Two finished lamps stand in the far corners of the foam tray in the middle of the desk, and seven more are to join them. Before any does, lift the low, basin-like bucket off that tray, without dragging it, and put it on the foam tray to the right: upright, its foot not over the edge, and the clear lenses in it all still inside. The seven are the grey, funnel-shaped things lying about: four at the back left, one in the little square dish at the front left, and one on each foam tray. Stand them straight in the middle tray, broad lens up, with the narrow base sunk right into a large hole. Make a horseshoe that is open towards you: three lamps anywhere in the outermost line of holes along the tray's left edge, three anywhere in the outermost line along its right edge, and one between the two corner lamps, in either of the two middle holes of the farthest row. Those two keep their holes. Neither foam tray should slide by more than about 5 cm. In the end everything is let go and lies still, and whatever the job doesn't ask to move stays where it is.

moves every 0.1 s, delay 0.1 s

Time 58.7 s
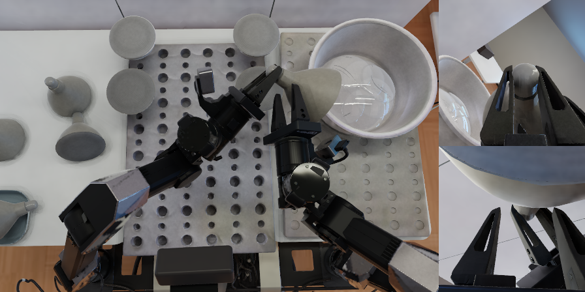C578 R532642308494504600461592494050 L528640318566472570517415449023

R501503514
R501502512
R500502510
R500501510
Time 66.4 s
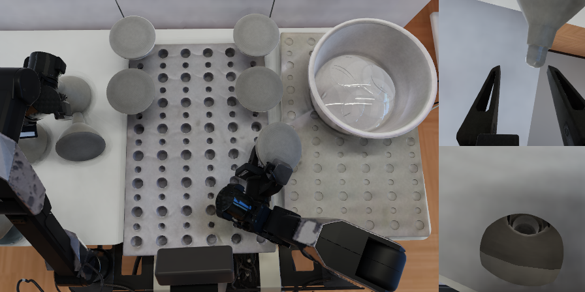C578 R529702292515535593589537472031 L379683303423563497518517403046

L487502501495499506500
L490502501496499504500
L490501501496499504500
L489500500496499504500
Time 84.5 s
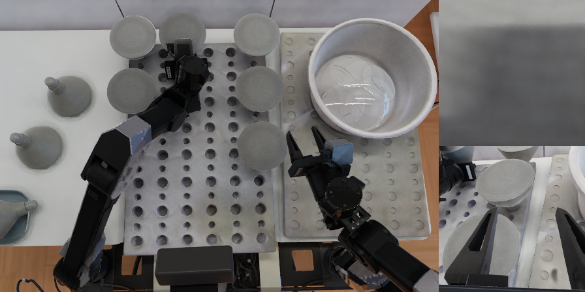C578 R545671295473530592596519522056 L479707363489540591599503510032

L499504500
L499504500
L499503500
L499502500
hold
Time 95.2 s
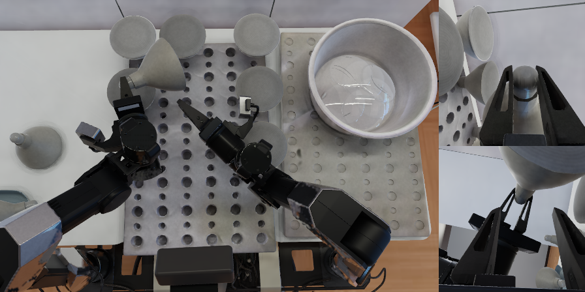C578 R481661307425486564497598517050 L453659318469521593506403524023

R488501503499498503500 L511498495503501493490
R490501503499498502500 L510499496503501494490
R490500502499499502500 L508498496503501494490
R490499502499499503500 L508498496503501494490
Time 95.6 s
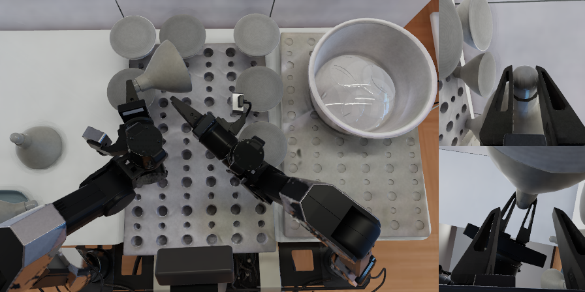C578 R478661308424484563493598516050 L457660317472520594499402521023

R490500502499499503500 L508498496502501494490
R493501502 L507498497502500496490
R496502501 L504497499
R497501500 L503496500
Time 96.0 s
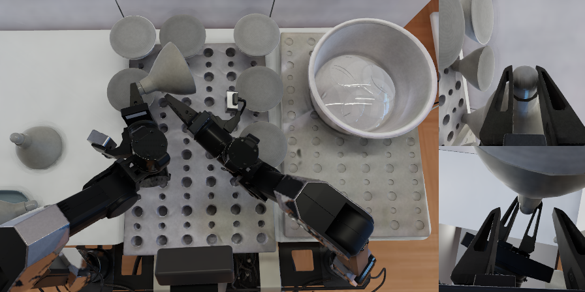C578 R475661309424483563490598515050 L459661316473520594495402520023

R498500499 L502495500
L502495499
L502495499
L501496499
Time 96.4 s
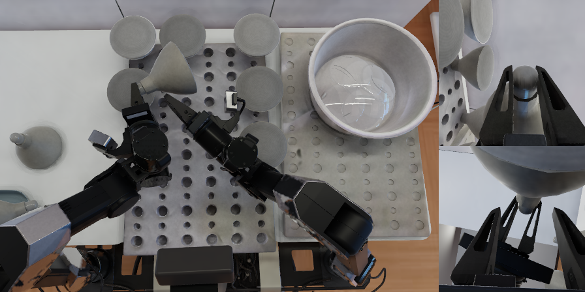C578 R475661309424483563490598515050 L459661316473520594495402519023

L500497500
L500497500
L500498500
hold
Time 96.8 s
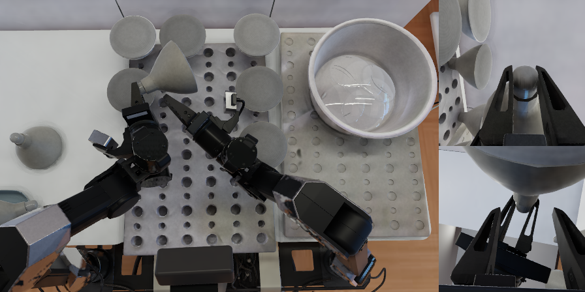C578 R475661309424483563490598515050 L459660316473519594494402518023

hold
hold
R492498508499500501500
R486496514
R484498516498500501500
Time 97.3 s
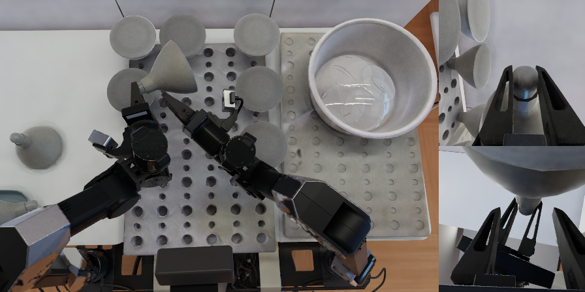C578 R473659310424482563489598515050 L459660316473519594494402518023

R487503514
R489504512
R491504510
R493503509
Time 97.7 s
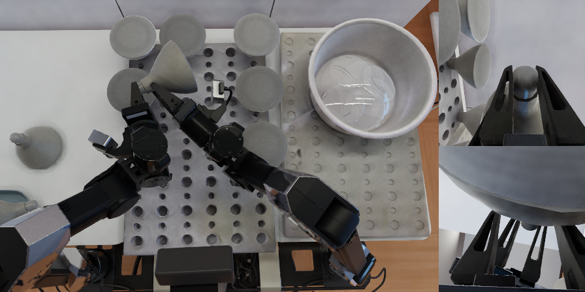C578 R468658314424482563487598513050 L459660316473519594494402518023

R494502508
R494502507
R496502506
R496503506
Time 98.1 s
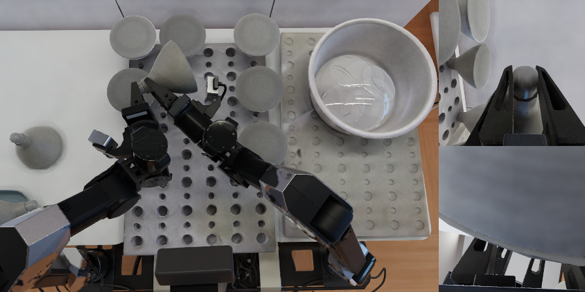C578 R465658316424482563487598513050 L459660316473519594494402518023

R496503506
R498502505499500500460
R500503503499500500460
R501502502500500499463
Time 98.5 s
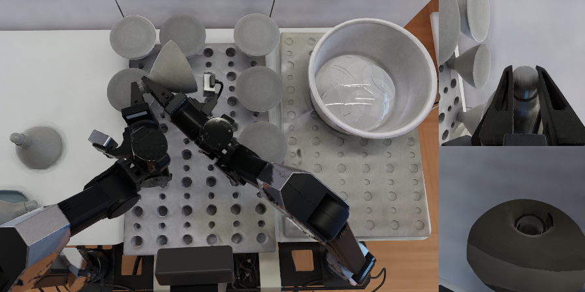C578 R464658317424483563488598512034 L459660316473519594493402518023

R502500502500501499470
R502500502500501500470
R502500502500500500470
R501500502
R501500502
R502500502
R502500501
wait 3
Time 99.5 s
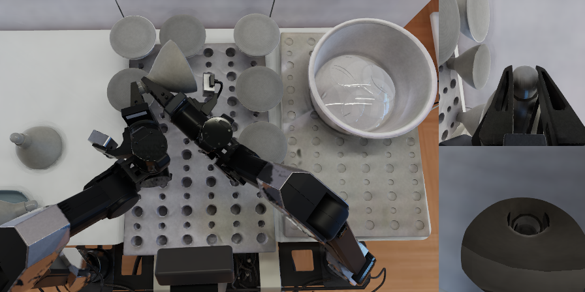C578 R464659317424483562488599512031 L459660316473519594493402518023

hold
L500500500500500500534
L500500500500500500534
L500500500500500500528
R497499497 L500500500500500500508
R496497496
